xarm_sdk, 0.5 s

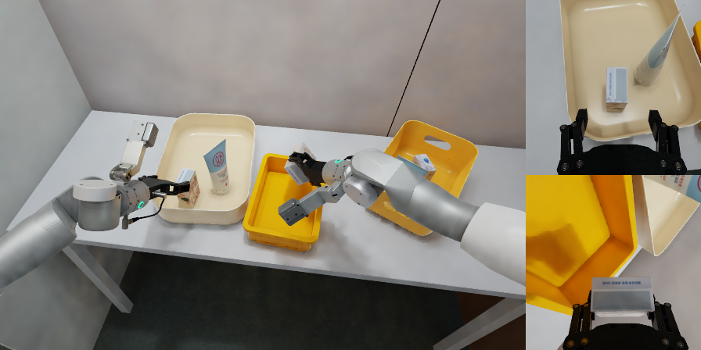R 622 -48 138, 64 42 -64, 29 64 71, 55. L 541 254 156, 74 -12 -66, -15 -99 1, 72. Camera 69 1 762, 64 5 -76, 8 -100 0
right.set_servo_cartesian([622.2, -47.9, 138.3, 131.8, 16.7, 137.8])
right.set_gripper_position(648)
left.set_servo_cartesian([540.7, 253.7, 156.0, 179.0, -48.7, -8.0])
left.set_gripper_position(846)

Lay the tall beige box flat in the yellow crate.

right.set_servo_cartesian([611.6, -38.9, 98.4, 149.5, 33.8, 158.3])
right.set_gripper_position(569)
left.set_servo_cartesian([540.4, 253.7, 156.0, 179.1, -48.7, -8.0])
left.set_gripper_position(850)
